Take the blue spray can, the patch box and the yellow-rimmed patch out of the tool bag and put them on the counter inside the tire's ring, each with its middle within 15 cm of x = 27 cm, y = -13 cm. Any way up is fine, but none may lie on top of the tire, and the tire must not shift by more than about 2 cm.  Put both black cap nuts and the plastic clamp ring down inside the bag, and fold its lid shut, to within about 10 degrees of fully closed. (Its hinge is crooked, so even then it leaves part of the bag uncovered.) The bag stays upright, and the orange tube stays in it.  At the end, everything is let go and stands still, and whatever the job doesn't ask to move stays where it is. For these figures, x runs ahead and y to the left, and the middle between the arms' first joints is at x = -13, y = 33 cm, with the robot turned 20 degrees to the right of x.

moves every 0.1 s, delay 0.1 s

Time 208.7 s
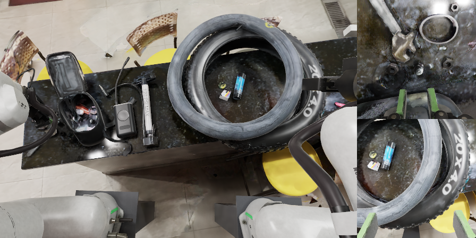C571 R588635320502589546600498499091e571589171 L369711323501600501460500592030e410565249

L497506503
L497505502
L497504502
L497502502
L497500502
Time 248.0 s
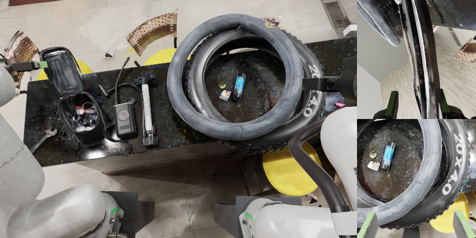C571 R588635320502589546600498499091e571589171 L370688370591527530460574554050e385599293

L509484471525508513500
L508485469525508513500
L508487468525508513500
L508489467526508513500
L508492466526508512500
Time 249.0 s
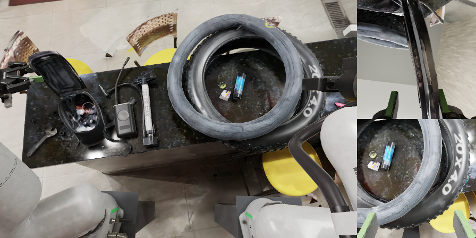C571 R588635320502589546600498499091e571589171 L375678352591528530464518592050e389584281

L507502465525508513500
L506503464526508513500
L506505465526508512500
L506507465526509512500
L505509466526509512500
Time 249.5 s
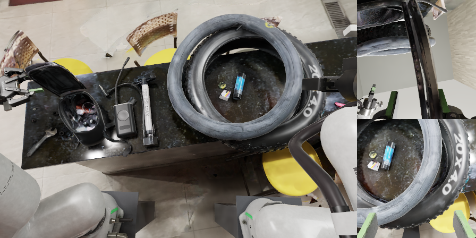C571 R588635320502589546600498499091e571589171 L376677342591528530473485595050e390580276

L505511467526509513500
L504513468526509513500
L504514468526509513500
L504515469526509513500
L504516470526509512500
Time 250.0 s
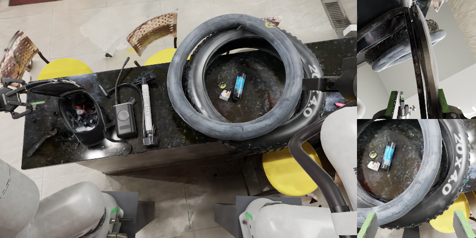C571 R588635320502589546600498499091e571589171 L378681333591528530486453587050e389578273

L504517471526509512500
L504519472526509512500
L503521473526509513500
L503522474526509513500
L503524476526510512500
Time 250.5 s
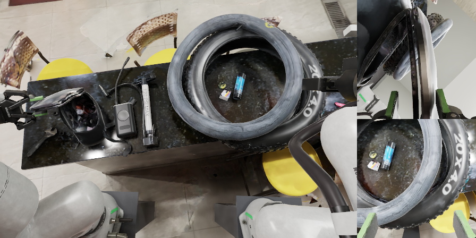C571 R588635320502589546600498499091e571589171 L378686326591528531498429571050e388578272

L503525477525510512500
L502528479525510512500
L501530480525510512500
L500531482523510511500
L500530483521510510500
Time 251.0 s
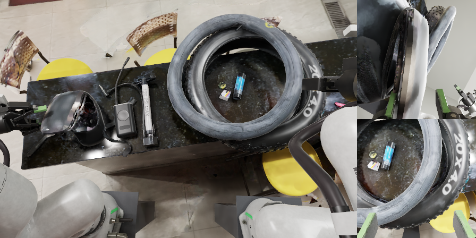C571 R588635320502589546600498499091e571589171 L379693320590529532514410542050e386580272

L500528485518509509500
L500525487516508508500
L499521489512507507500
L499518491509506506500
L496513491505505504500
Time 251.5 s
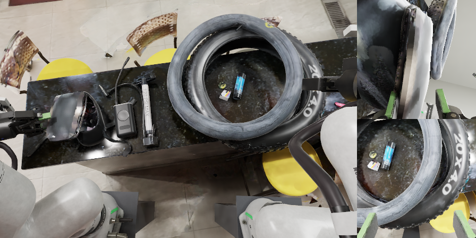C571 R588635320502589546600498499091e571589171 L379698318590529532522405524050e383582273

L493509491503504504500
L483504488502503503500
L474500485501503503500
L465494482501503502500
L463490481500504501500
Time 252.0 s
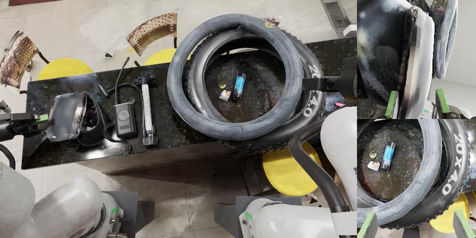C571 R588635320502589546600498499091e571589171 L374698316589531533525405521050e381583272

L466489482500504500500
L466480482499504500500
L466471482499504500500
L474477485498504500500
L483486488498503500500
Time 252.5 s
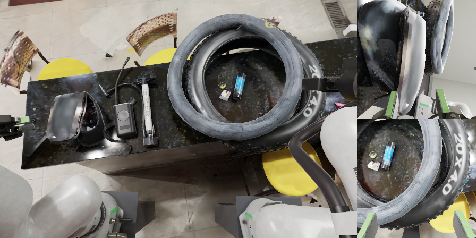C571 R588635320502589546600498499091e571589171 L362690312589530533525405519050e379583270

L493494491498503500500
L499498492498503500500
L500499492498503500500
L500499492498503500500
L499499494
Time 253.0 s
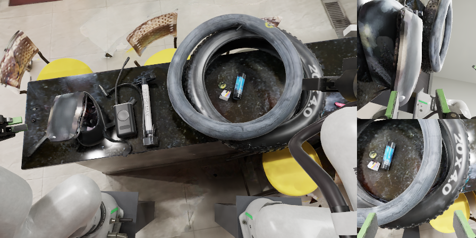C571 R588635320502589546600498499091e571589171 L361689311590531532526405519050e378583269

L499500496
L499500498
hold
hold
hold
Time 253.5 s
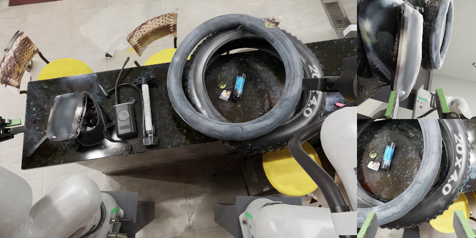C571 R588635320502589546600498499091e571589171 L360688310590531530526405520050e378583269

hold
hold
hold
hold
hold
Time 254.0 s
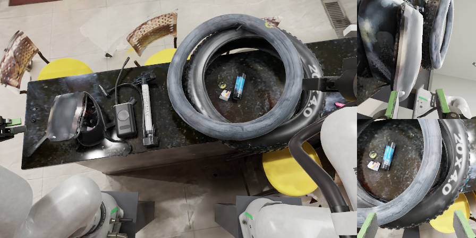C571 R588635320502589546600498499091e571589171 L360688310590531530526406520050e378583269

hold
hold
hold
hold
hold
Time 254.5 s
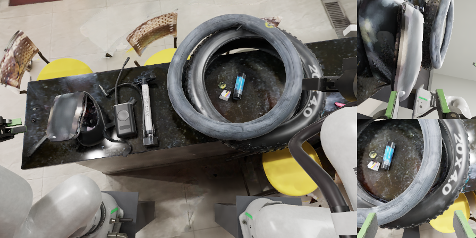C571 R588635320502589546600498499091e571589171 L360689310590531530526406520050e378583269

hold
hold
hold
hold
hold
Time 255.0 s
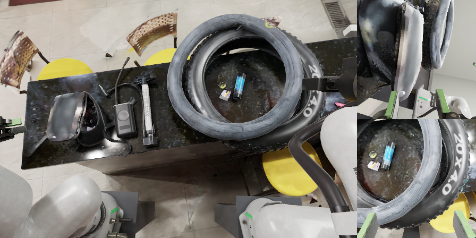C571 R588635320502589546600498499091e571589171 L360689310590531530526406520050e378583269

done
